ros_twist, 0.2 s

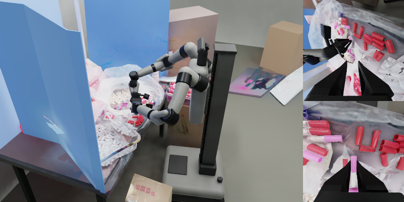R 429 -144 35, -16 2 -99, 4 100 1, 14. L 410 -1 135, 20 -73 -66, 0 67 -74, 29. Camera 78 1514 1246, 12 -82 -56, -99 -14 0

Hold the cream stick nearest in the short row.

right_twist: {linear: {x: -0.008, y: -0.002, z: -0.042}, angular: {x: 0.00, y: 0.00, z: 0.00}}
right_gripper: {position: 0.027}
left_twist: {linear: {x: -0.002, y: 0.000, z: 0.000}, angular: {x: 0.00, y: 0.00, z: 0.00}}
left_gripper: {position: 0.030}
